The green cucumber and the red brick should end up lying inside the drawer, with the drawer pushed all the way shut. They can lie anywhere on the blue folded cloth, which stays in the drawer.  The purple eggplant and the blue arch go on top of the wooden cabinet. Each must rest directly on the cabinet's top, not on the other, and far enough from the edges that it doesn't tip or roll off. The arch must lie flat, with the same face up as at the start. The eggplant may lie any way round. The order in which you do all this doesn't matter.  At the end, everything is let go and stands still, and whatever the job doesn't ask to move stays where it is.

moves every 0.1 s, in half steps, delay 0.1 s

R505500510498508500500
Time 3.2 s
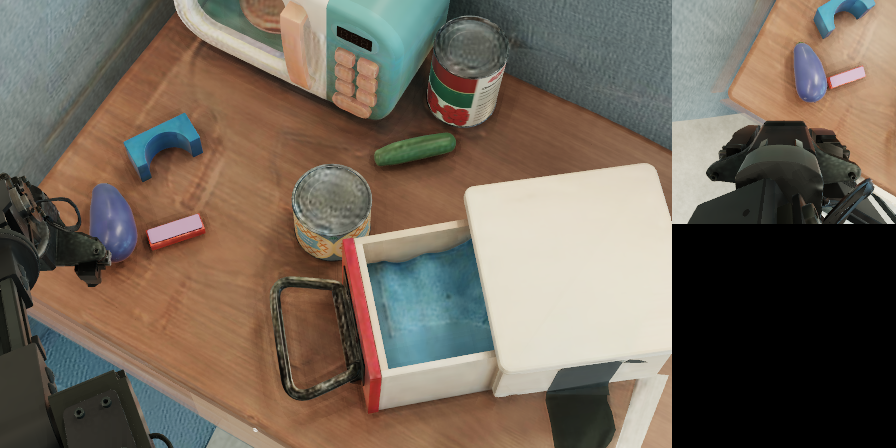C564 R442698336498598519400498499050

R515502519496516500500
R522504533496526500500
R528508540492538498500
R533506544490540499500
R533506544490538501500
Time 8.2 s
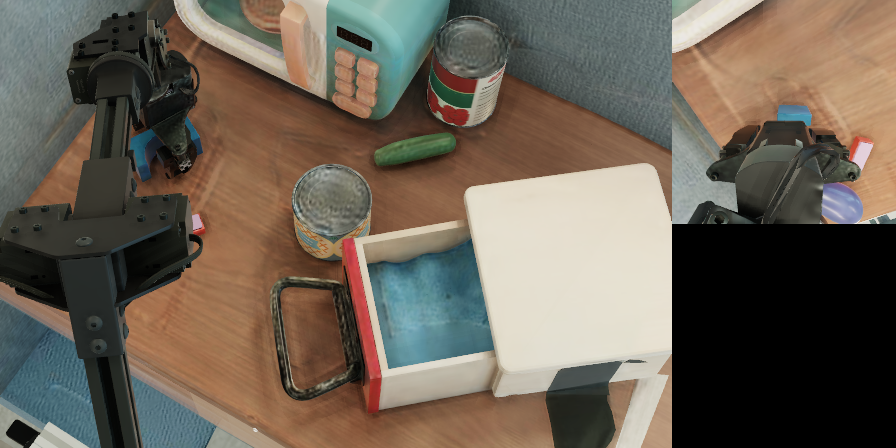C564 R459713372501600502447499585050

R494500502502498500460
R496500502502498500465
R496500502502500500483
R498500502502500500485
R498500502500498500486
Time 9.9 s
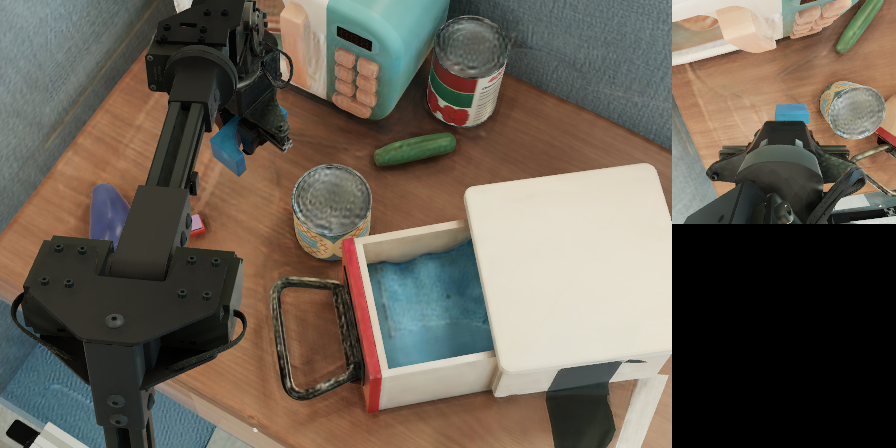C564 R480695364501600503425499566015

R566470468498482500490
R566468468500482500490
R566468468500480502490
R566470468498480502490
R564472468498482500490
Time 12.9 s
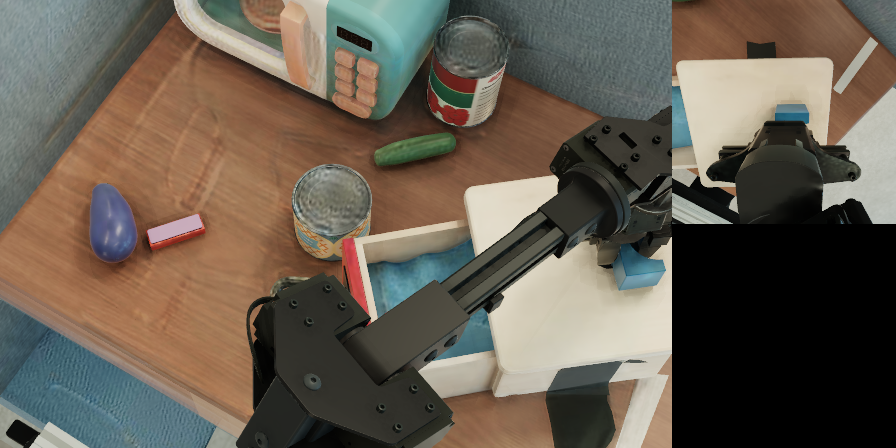C564 R550687336501600502401501488015

hold
R500500498500498502535
R500500498500498502535
R500502498500498502526
R500502498500500500507
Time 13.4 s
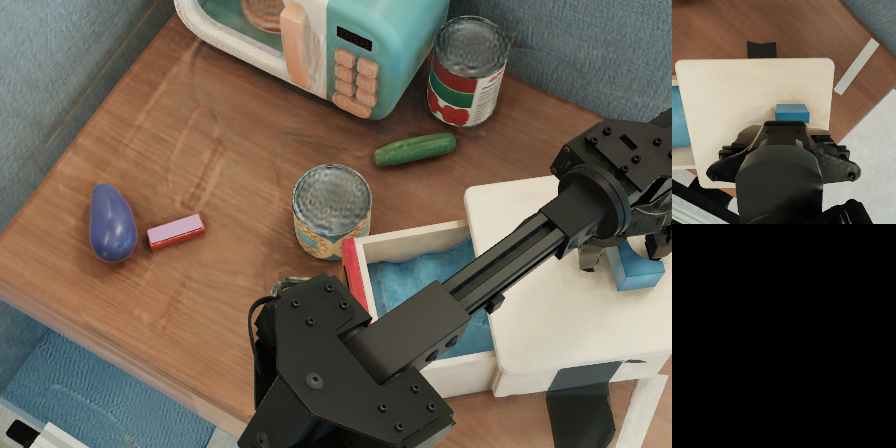C564 R550687336501600502401501487044

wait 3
R498474500
R498448500
R482426501500504500500
R468412506500510500500
R449432511500520498500
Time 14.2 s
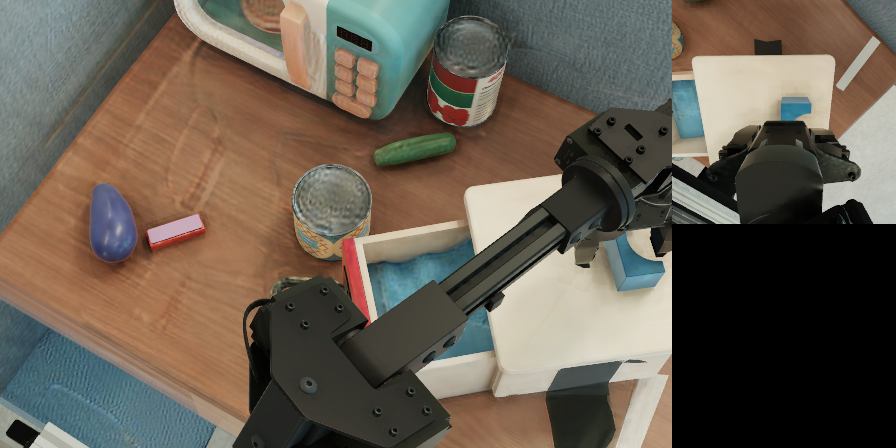C564 R548678334498600500400498491048

R435464516502526498500
R425482523502524498490
R427492518500524498490
R429498518502524498494
R427504518502526498500
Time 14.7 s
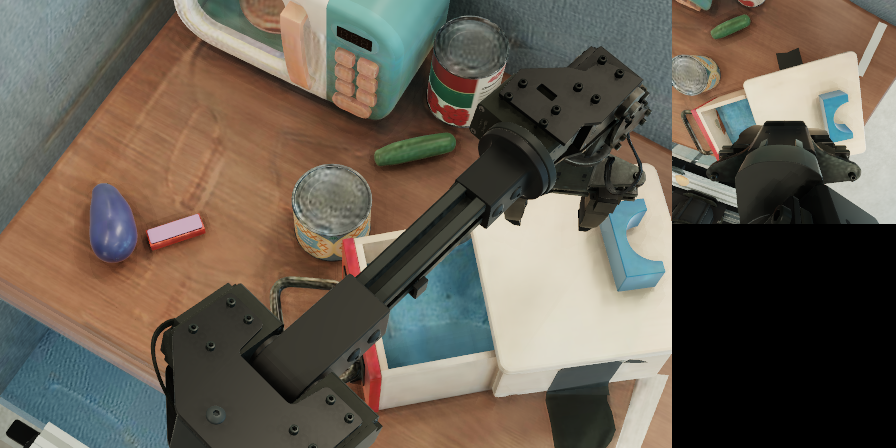C564 R531674338499600502402498518038

R427508518500526498500
R427510518500524498500
R429514516502524498500
R431516514502524496500
R431518514500524498500
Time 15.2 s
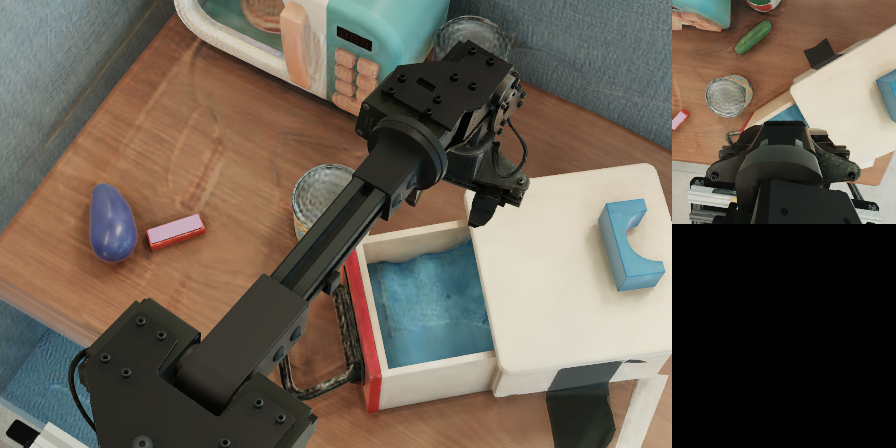C564 R516678342499600502409498542038

R431520514500522498500
R433522514502522498500
R431522514502522498500
R433520514500524498500
R431522514500522498500
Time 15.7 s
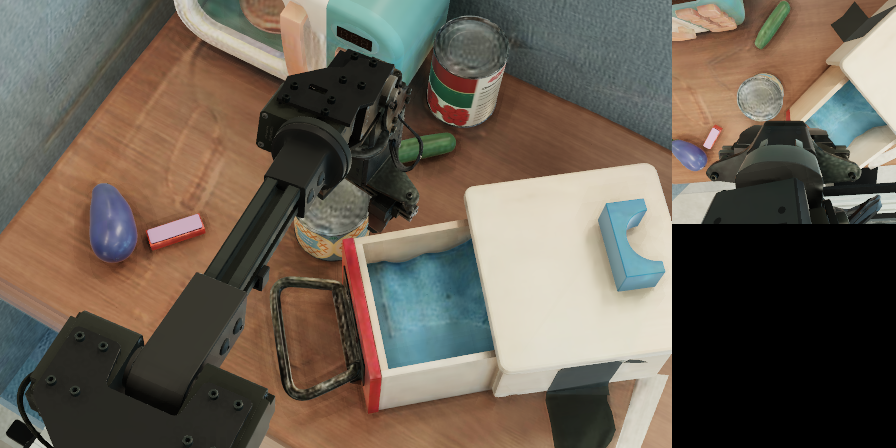C564 R499685345499600501423498563038

R433524514502522496500
R431526514502522498500
R431528514500520498500
R433528514500522498500
R433530512500522500500
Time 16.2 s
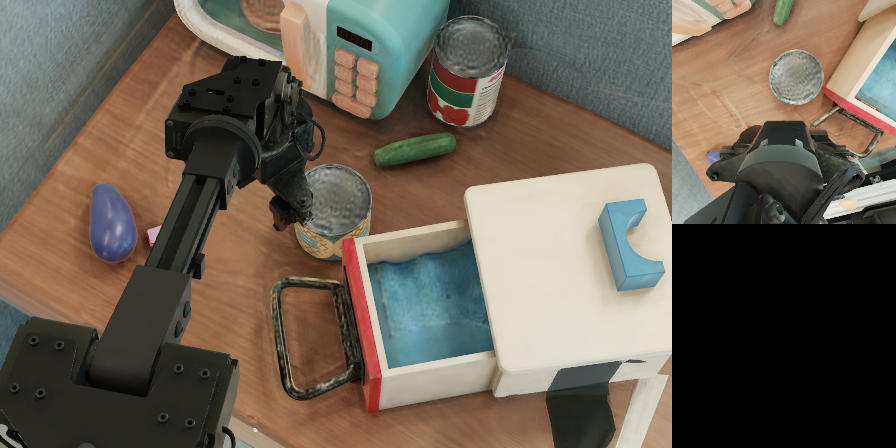C564 R483691349501600503441498581038

R434532510498520500500
R458520507498510498500
R464518504498508498500
R464518506500514498500
R462520506500510500500
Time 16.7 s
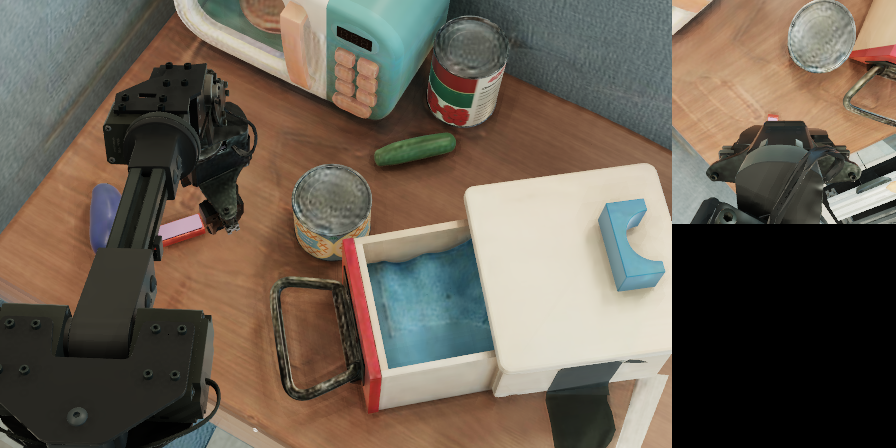C564 R471697351501600502456498590038

R468516506500508500500
R480516503
R484516503502502498500
R488514501500504498500
R488514501
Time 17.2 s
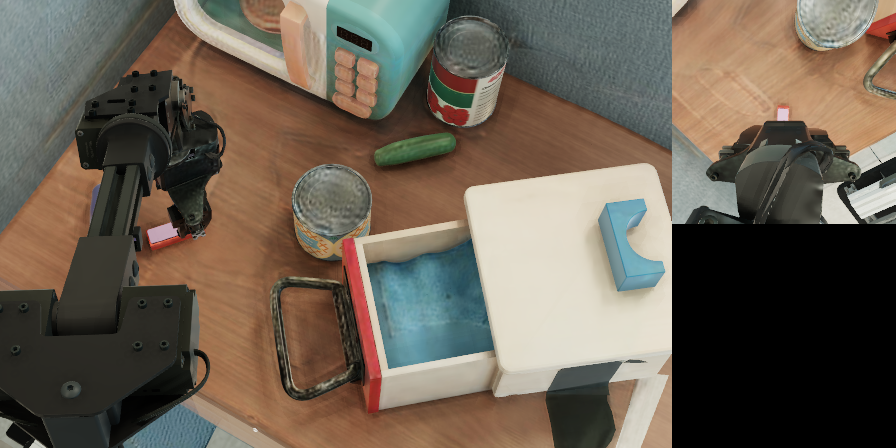C564 R466701352501600503462498592038

R490516501500502500500
R490514501
R490512501
R490508499
R494502500
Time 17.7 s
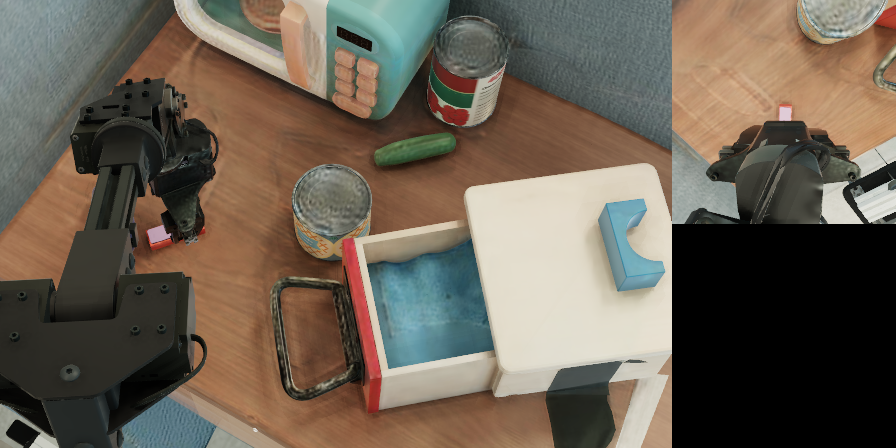C564 R464704352501600502463498593038

R496502500
R496502500
R496502500
R496502500
hold
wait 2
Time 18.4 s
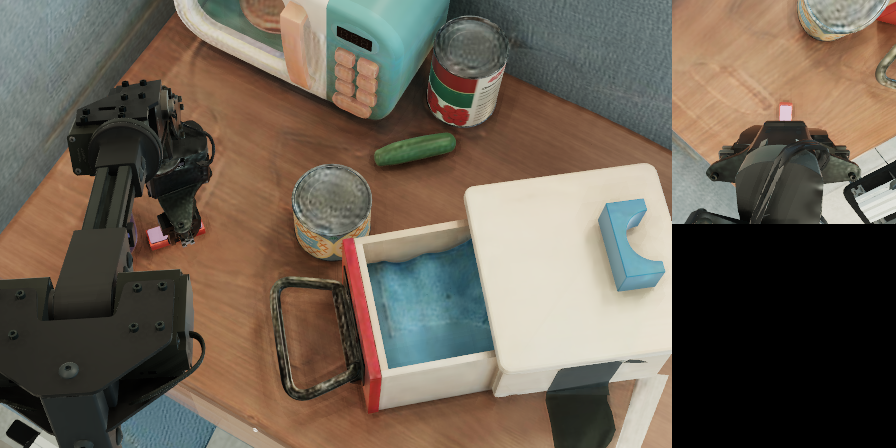C564 R463704352501600502463498593038

hold
R500514500500502500500
R500526498
R500522496
R500518496
R498516498
R500518498
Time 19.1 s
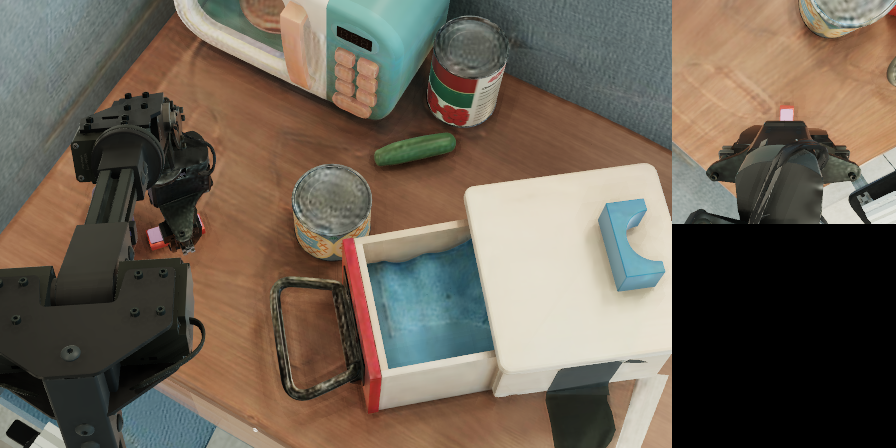C564 R463709352500600503464498593038

R500516498
R500516498
R500516498
R500512496
R500506498
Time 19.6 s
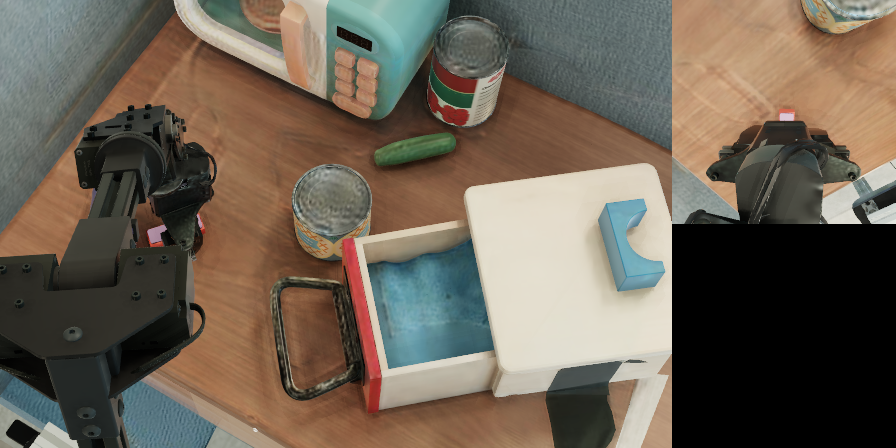C564 R463713352500600503464498593038

hold
R500500500500500498461
R500500500500500498461
R500500500500500500477
R500500500500500500485
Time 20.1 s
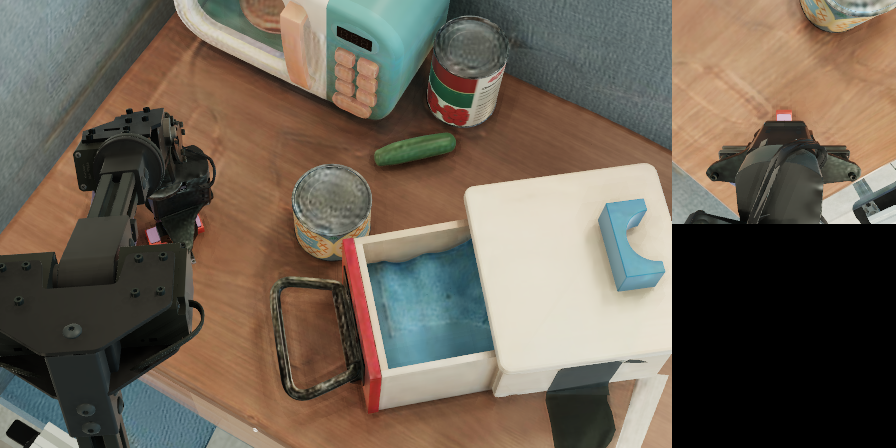C564 R463713352501600502464498593015

R500500500500500500485
R500500500500500500485
R502476500
R502452500
R525426486500498500490
R547404479502496500490
R559416474502496500490
R568438470502498502490
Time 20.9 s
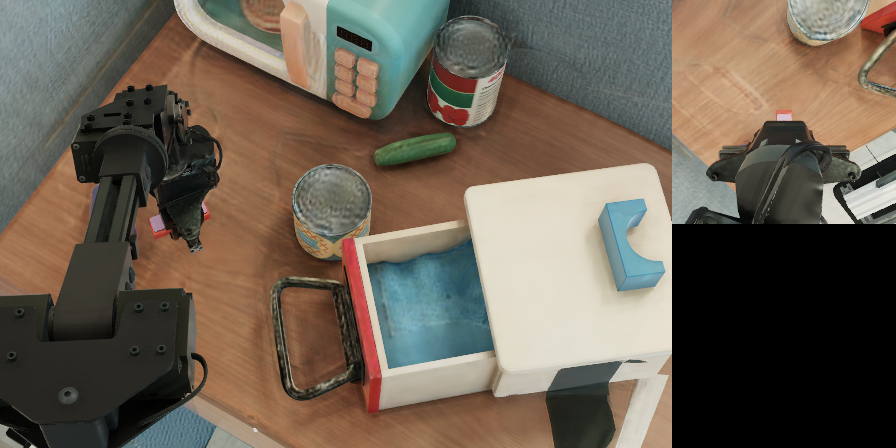C564 R467700349502600502461499592015

R566454464500498502490
R562460466500498500490
R560464466500498500490
R560468464500498500490
R562472464500498502490
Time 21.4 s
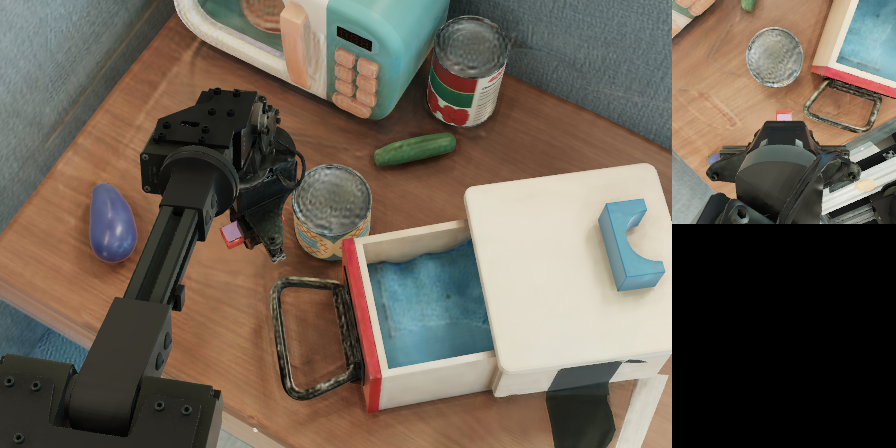C564 R483691342503600503456499590015

R562476464500498502490
R564480464500498502490
R564484462500498502490
R564488462500498500490
R560492464498498500490
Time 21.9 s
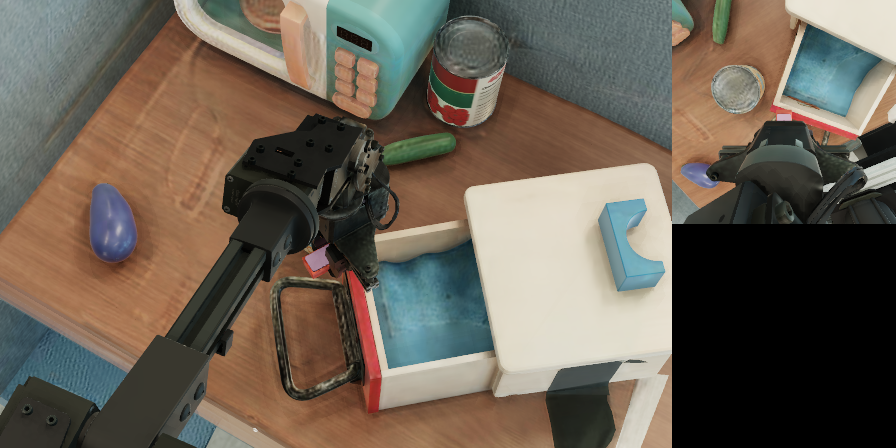C564 R499687334503600503450499587015

R537494476
R533496478
R535498478500498502490
R537498478
R527496482500500502490
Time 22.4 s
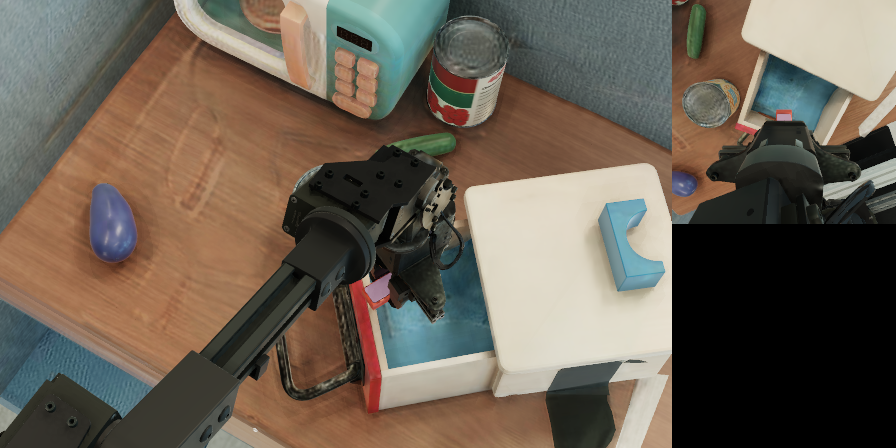C564 R509686328503600502448500585015

R519500487
R517504491
R515508491
R514508493498500502490
R514506493
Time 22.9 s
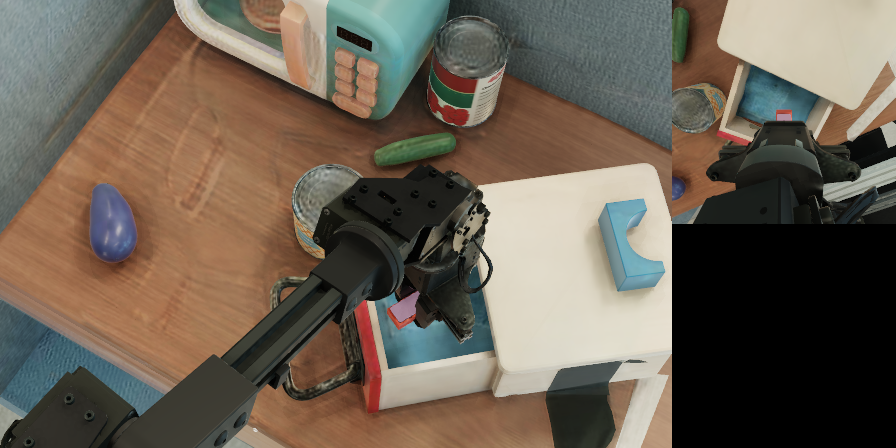C564 R513688325502600501448500585015

R516506493500498502490
R516504495
R512502497
R506498500
R504498500
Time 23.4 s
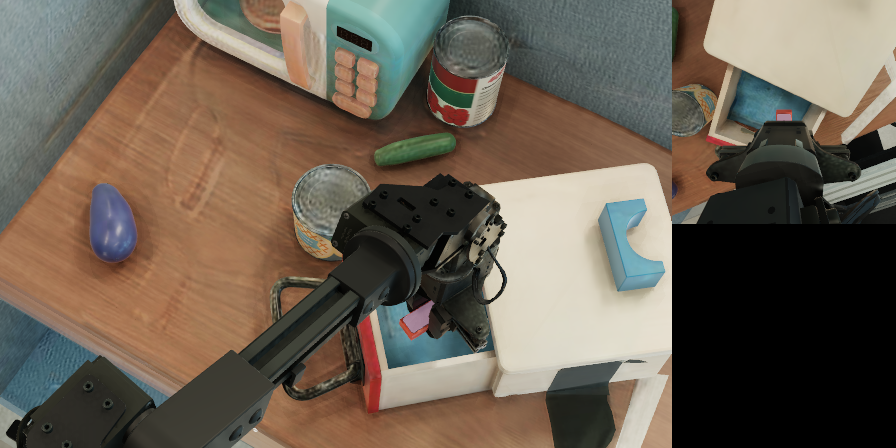C564 R515689324501600499446501584015

R504498502
R504498502
R504498502
hold
hold
hold
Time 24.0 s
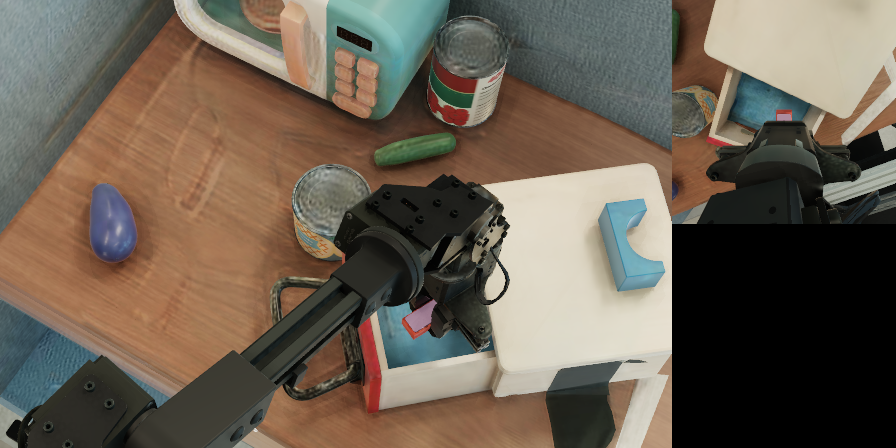C564 R515689324501600500447500585015

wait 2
R500518500
R500534500
R498530498
R496526496
R496526496
R496526496
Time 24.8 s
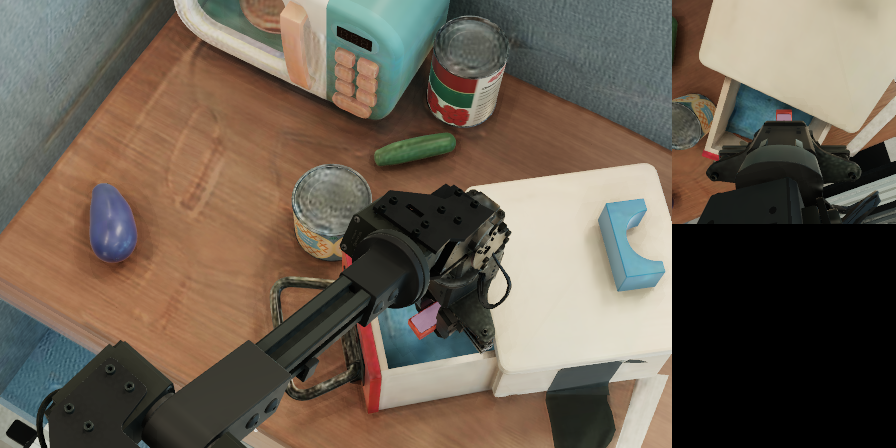C564 R517694326503600502447499585015

R496520496
R496518496
R496516496
R498518498
R498518498
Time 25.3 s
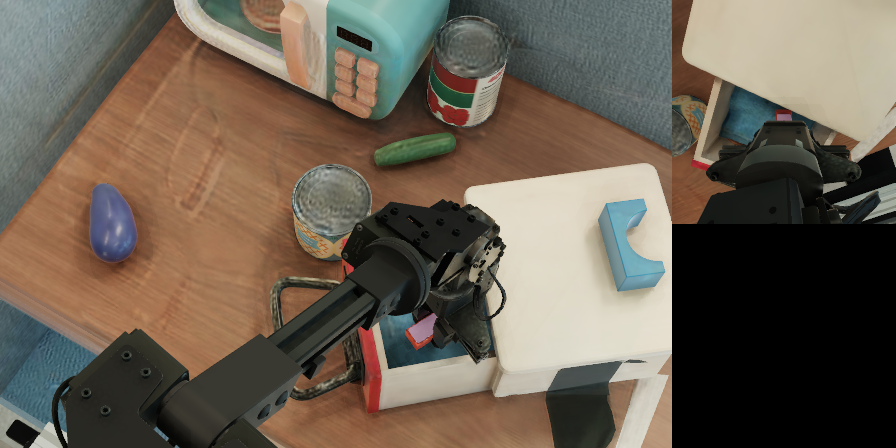C564 R517698325503600502447499585015

R496512496
R496504496
R496502498500500500514
R498502498500500500511
R498502498500500500508
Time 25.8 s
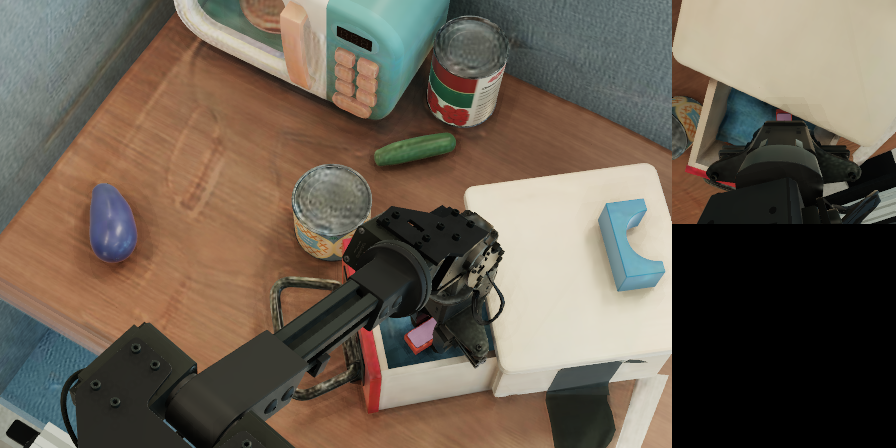C564 R517700325502600502447499585021

hold
hold
hold
hold
R496474500
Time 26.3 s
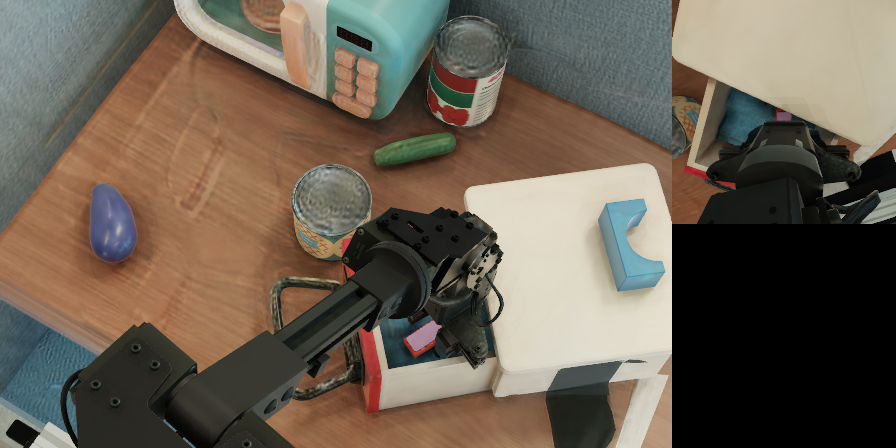C564 R516700325502600502447499585025

R496450502
R473430512500486500500
R451418523502472498500
R442434528502466498524
R442454528502466500524
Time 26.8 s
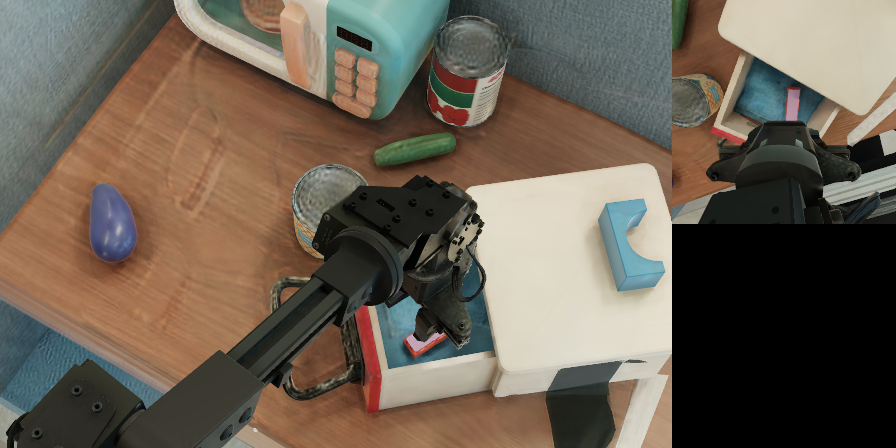C564 R510689326501600501439500579030

R437470524500464500513
R433478526500462500500
R431486526500460500500
R429494526500460500500
R429502524500460500500
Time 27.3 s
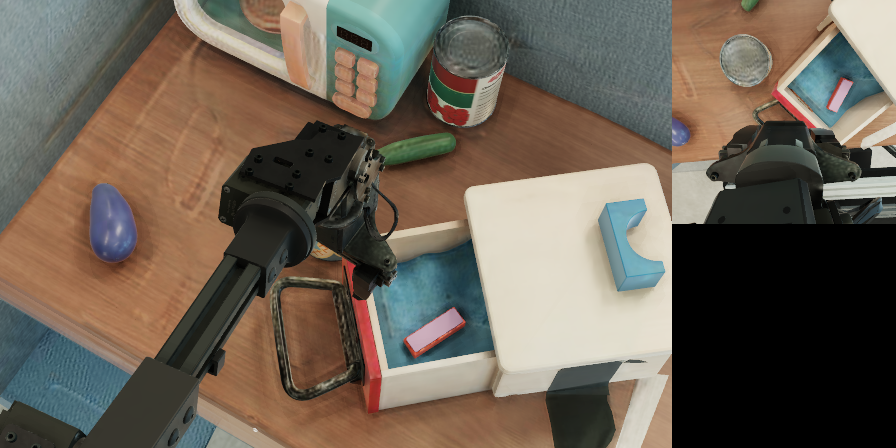C564 R495684332501600502418500557048

R429506524500460500500
R431510526500462500500
R432516528500462500500
R432520528500462500500
R431524526500462500500
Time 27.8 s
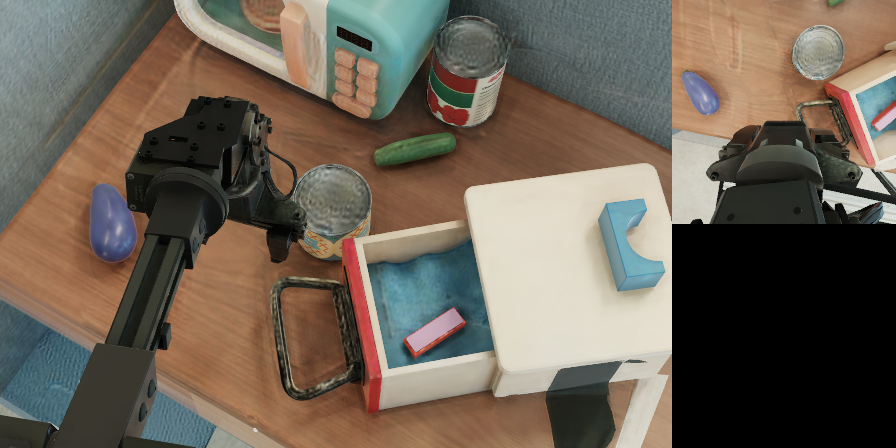C564 R477687338500600501403500524048

R434524528500462500500
R434522528500462500500
R432524528500464500500
R435522526500466500500
R457514517500476500500
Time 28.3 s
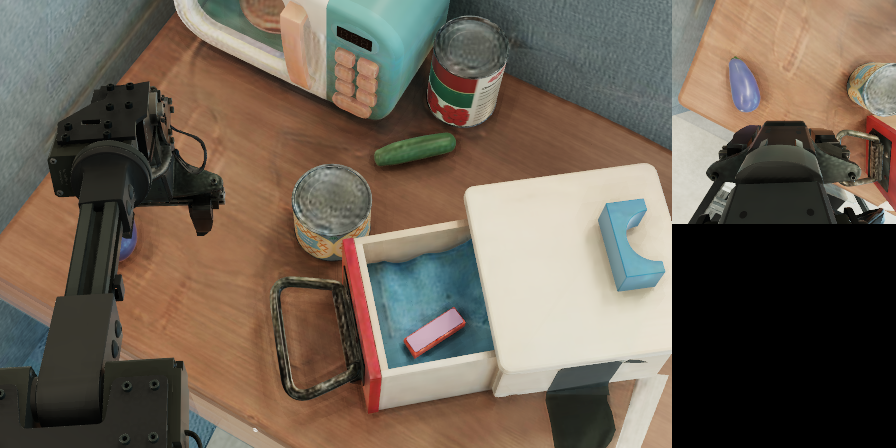C564 R463692344500600501400500496048

R465514514500480500500
R465514516502480500500
R465516514500480500500
R471512512500484500500
R481508509502492500500
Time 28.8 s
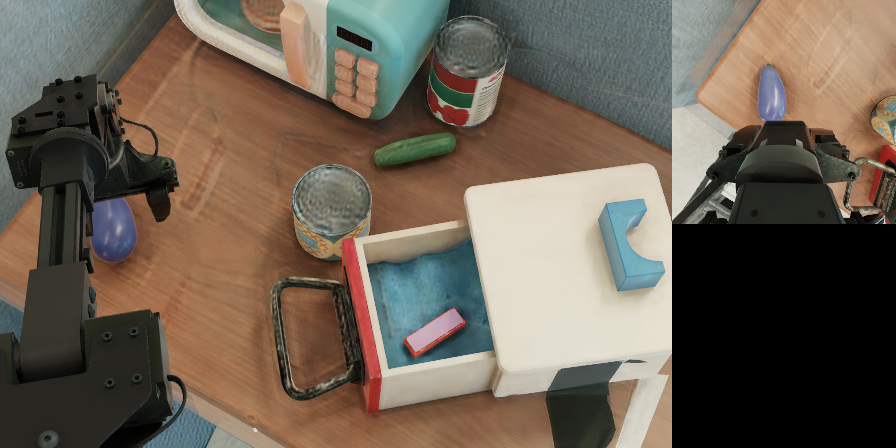C564 R455696347500600501402500480048

R486510507502494500500
R490512505500494500500
R490514503500494500500
R488514503
R490516501500494500500
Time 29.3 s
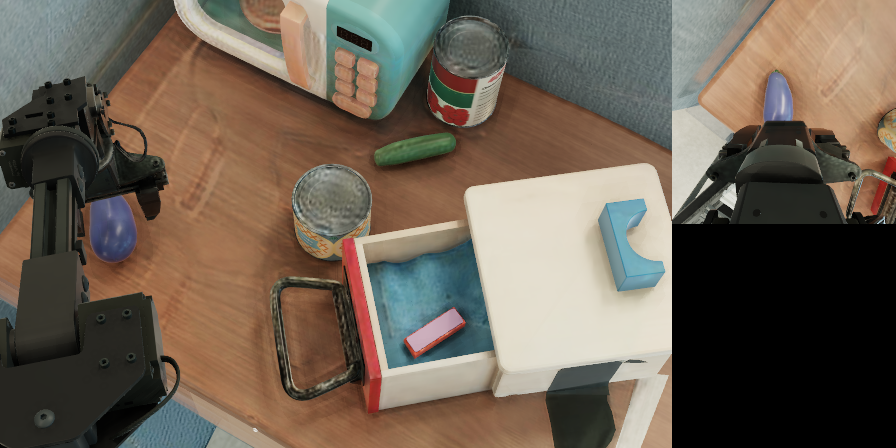C564 R453698348499600502403500476048

R490516501500494500500
R492510500
R494504502
R494502502
R494502500
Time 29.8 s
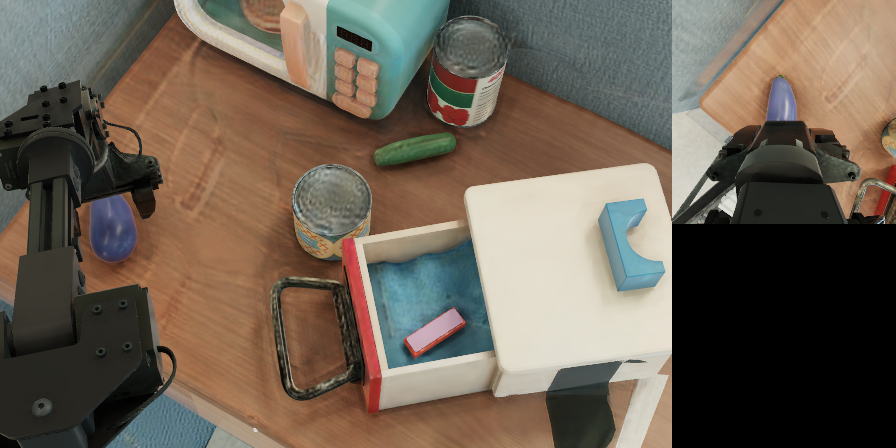C564 R451700349499600503403500474048

R494500502
R496500502
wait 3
R498518500
R500534498
R500530498
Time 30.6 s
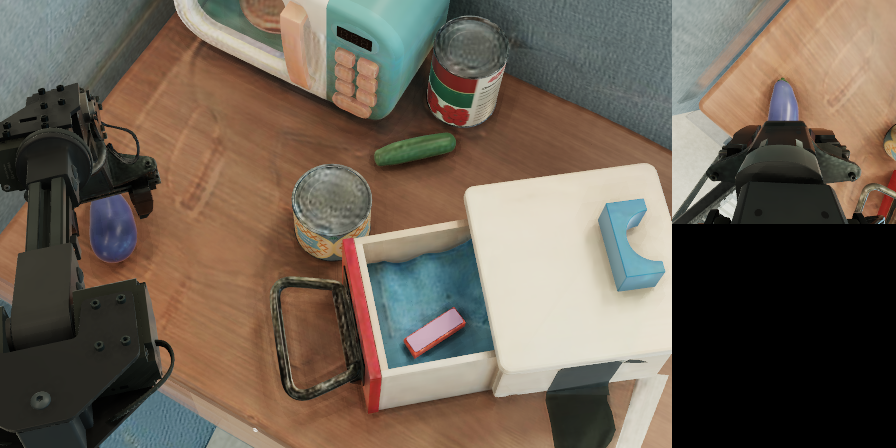C564 R451703350499600504404500473048

R502524498
R500520498
R500520496
R500518498
R500516498
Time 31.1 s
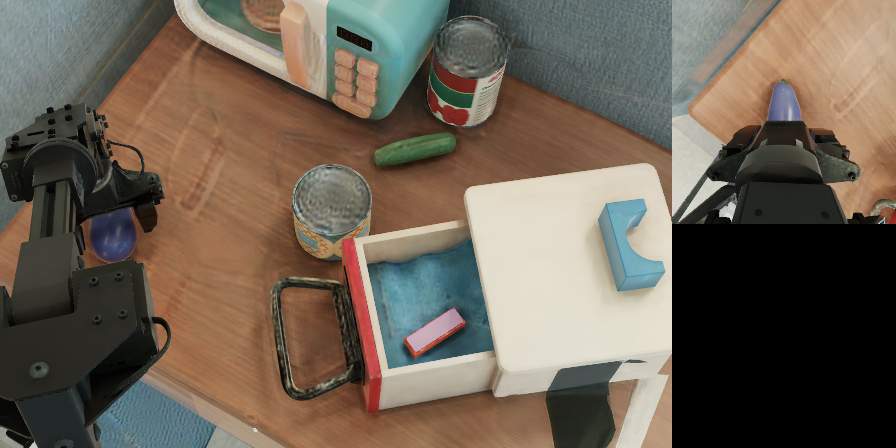C564 R451708349499600503404500473048

R502516498
R502516500
R500512498
R500506498
hold
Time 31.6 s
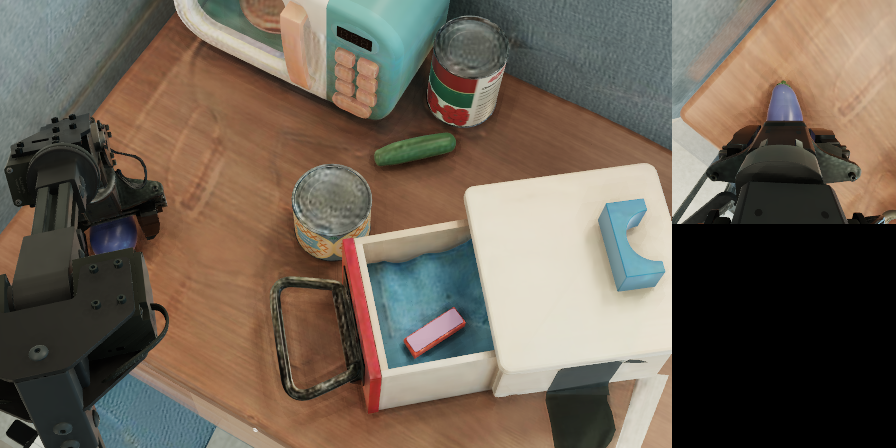C564 R451711349499600503404500473048

R500500500500500500460
R502500498500500500460
R502500498500500500462
R500500500500500500463
R502500498498500500463
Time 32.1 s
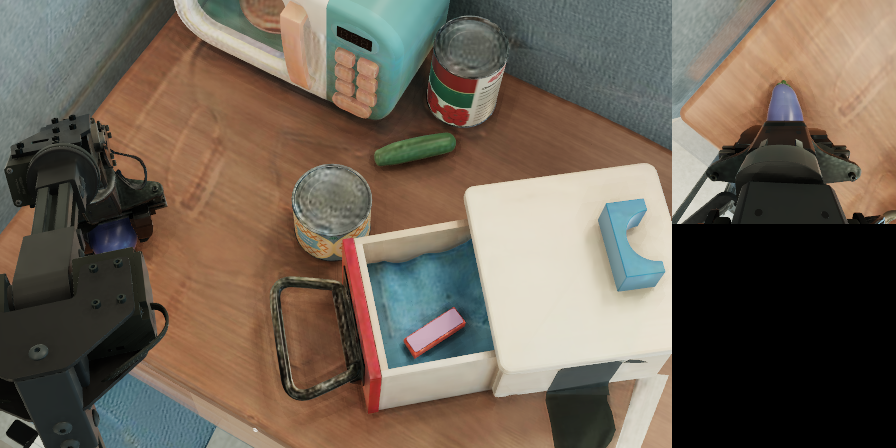C564 R451711349499600503404500473037

R500500500
hold
hold
hold
R502476500
R504452500
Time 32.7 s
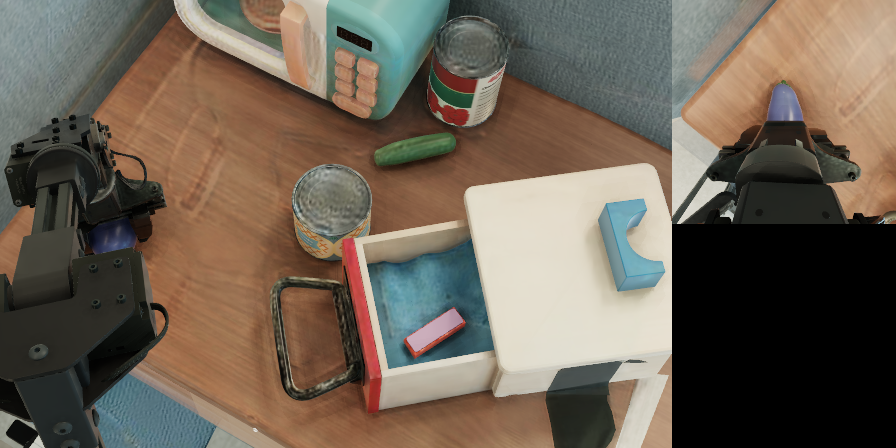C564 R451711349499600503404500473037

R528430494500502500490
R550412493
R564426494506506500490
R570450492504510500490
R569464486502506500490
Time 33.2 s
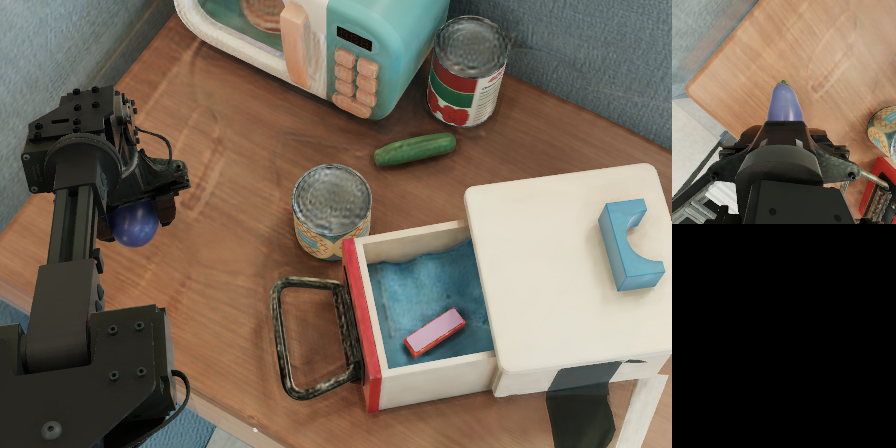C564 R460696347499600502404500473037

R569468484500506500490
R569468482500508500490
R569468484502508500490
R571468484502508500490
R569470482500508500490
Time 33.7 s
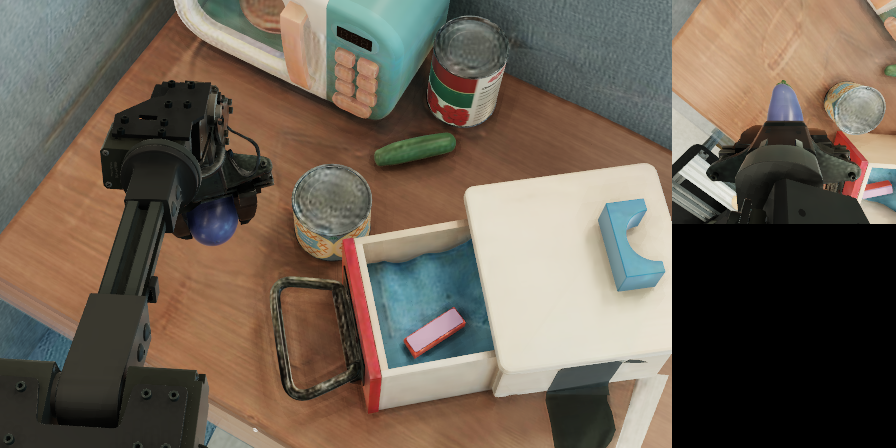C564 R475691344500600503403500475037

R569470482500508500490
R569470482502506500490
R571470482502508500490
R571468484502508500490
R571470484502508500490
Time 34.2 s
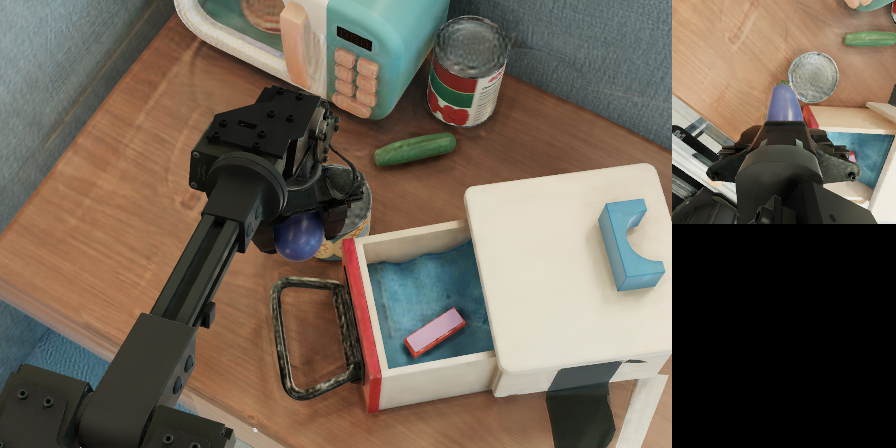C564 R492686339499600500403499478037

R571470482502508500490
R571472482502508500490
R571476482502508500490
R571480480500508500490
R571484480498508500490
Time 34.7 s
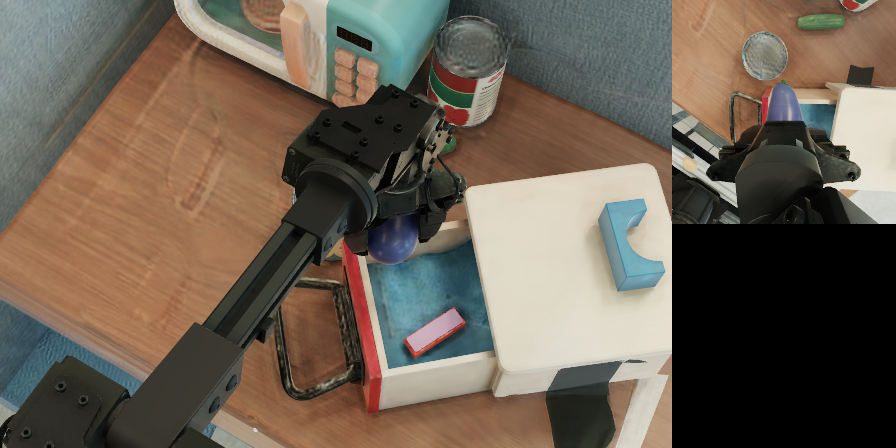C564 R509680335500600503402500481037

R571490480498508500490
R573492480500506500490
R573496478500506500490
R569498478498508500490
R543498483498506502490
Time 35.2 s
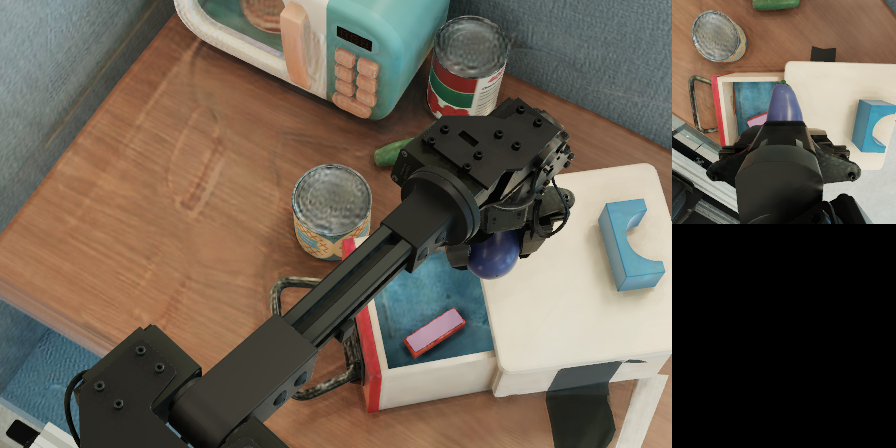C564 R526678332501600503401501484037

R533508488
R533512490
R533512488500504500490
R527510488
R518512493
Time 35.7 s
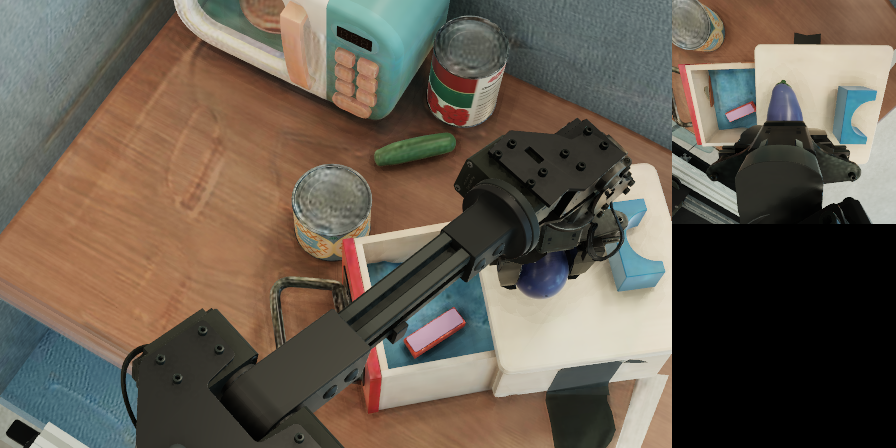C564 R534681329499600501401499486037

R510512497
R508512500
R506512500
R506512500
R506514498
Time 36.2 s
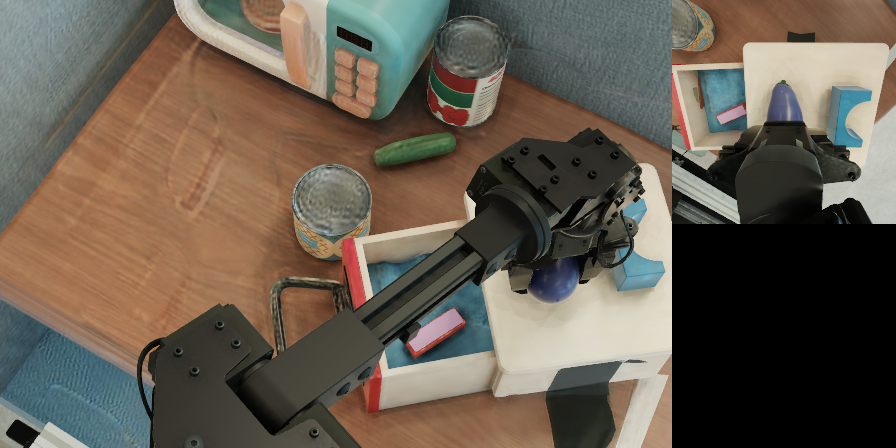C564 R536683330500600502401500486037

R504508498
R504502498
R506500498
R506498498502502498514
R504500498500502498513
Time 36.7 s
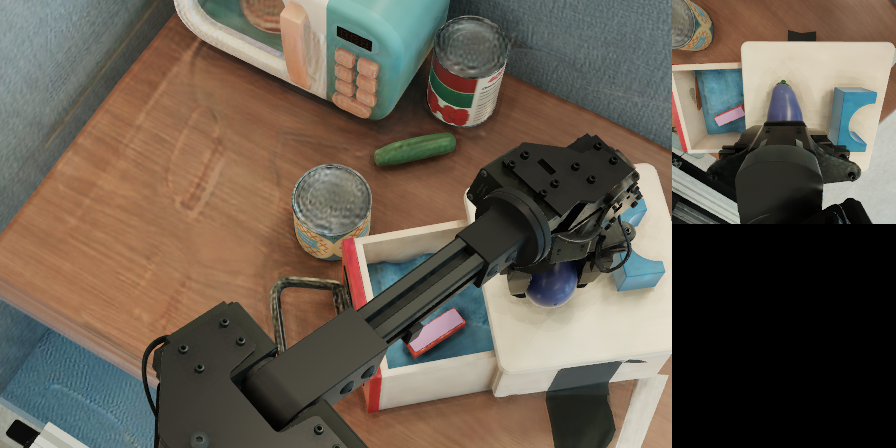C564 R536685330500600502401500486037

R506500498500502498511
R504500498
hold
hold
hold
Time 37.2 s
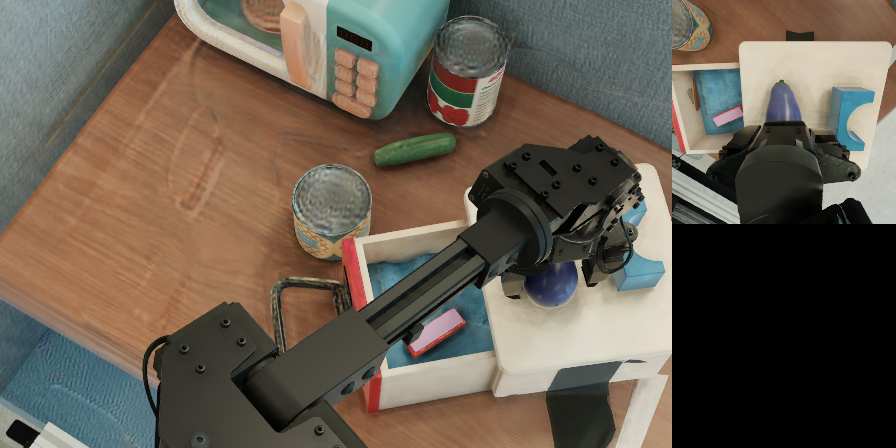C564 R536685330500600502401501486048

R500474500
R498450500
R490434507500510504500
R487422517500520502500
R484442527502528502500
R480470531502532504500
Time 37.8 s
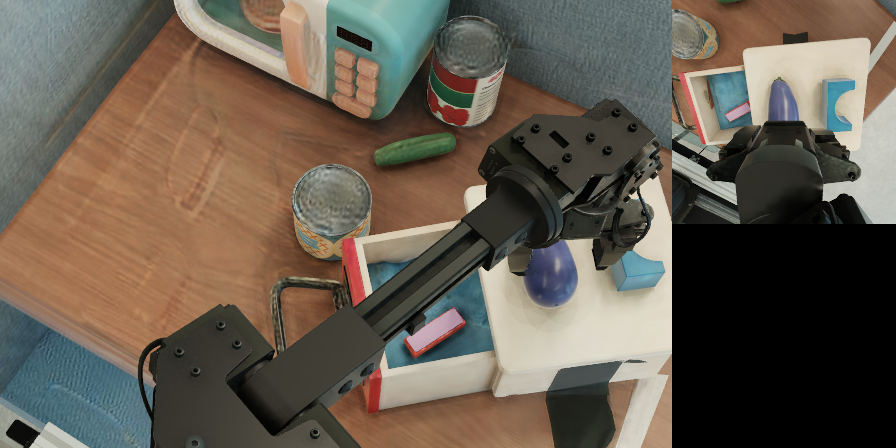C564 R536675330498600501400498498048

R474484536500534508493
R474490536500534508493
R476496536498532508500
R476500534498532508500
R476498534500530506500
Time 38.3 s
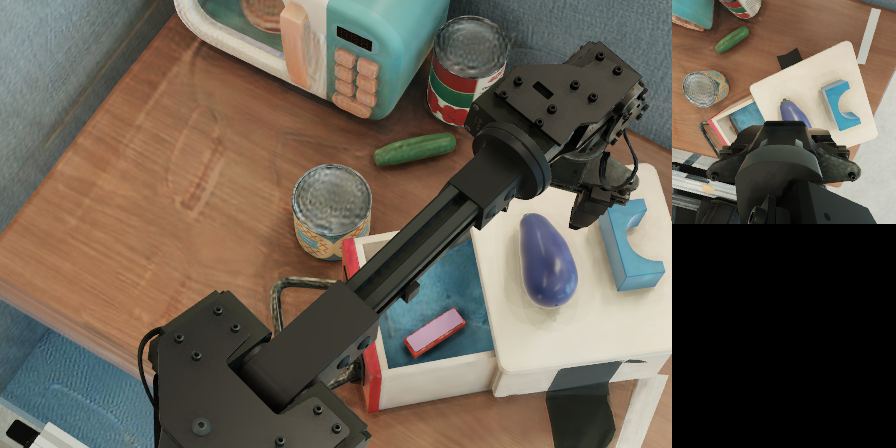C564 R532670339496600505406494535042

R476498530500528506500
R476502532500528508500
R476502534502530508500
R476506534502534508500
R476506534502534506500
